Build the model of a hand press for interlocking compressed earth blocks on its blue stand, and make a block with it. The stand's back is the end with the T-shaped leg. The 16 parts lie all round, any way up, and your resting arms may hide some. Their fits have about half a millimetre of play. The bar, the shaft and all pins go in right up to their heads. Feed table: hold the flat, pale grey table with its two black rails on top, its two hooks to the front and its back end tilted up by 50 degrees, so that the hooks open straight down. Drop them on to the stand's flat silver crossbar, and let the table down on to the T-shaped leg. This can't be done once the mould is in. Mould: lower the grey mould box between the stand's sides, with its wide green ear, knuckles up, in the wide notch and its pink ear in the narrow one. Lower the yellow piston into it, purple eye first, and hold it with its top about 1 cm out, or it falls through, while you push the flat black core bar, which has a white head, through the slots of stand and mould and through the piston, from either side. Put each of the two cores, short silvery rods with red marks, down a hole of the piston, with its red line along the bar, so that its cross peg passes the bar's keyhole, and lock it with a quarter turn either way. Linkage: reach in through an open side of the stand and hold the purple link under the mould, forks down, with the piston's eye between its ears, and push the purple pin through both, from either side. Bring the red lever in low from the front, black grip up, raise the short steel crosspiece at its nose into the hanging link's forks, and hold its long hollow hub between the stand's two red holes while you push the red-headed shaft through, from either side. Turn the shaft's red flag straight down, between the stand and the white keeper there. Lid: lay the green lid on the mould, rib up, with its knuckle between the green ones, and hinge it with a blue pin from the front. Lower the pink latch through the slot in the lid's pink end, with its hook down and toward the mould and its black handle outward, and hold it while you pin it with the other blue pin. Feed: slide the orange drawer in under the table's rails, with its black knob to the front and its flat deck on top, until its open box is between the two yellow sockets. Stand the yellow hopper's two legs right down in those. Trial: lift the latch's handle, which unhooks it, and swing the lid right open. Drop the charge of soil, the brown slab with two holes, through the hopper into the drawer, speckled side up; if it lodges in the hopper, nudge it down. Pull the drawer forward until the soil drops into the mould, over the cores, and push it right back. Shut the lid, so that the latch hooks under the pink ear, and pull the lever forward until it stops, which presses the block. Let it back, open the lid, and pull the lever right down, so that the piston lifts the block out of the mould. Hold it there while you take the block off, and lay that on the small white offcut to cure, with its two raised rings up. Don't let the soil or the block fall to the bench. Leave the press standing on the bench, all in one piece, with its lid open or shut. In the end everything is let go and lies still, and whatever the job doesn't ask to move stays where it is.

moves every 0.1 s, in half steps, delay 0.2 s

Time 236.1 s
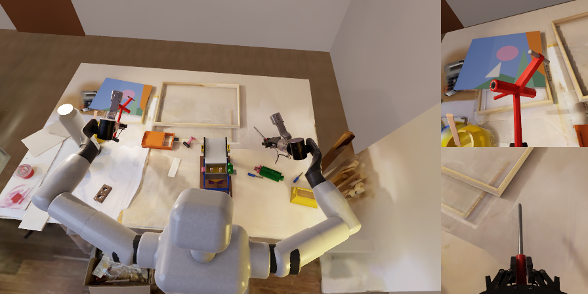C556 R563770445468567567590500543014e612730327 L382758460481567571596529497011e376701336

L538414543539522537490e498506498
L558406539541524536490e500506500
L575398529543528536490e500506500
L594394518545532536490e498506500
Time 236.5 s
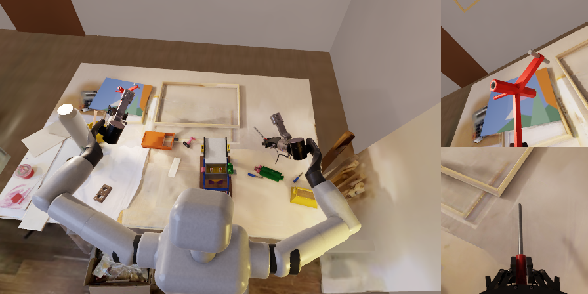C556 R563770445468567567590500543014e612730327 L385743468478543587585552496011e376702336

L609394504547534532490e498506500
L622398491547536530490e500506500
L628404476545536528490e500506500
L631414460542536524490e498506500
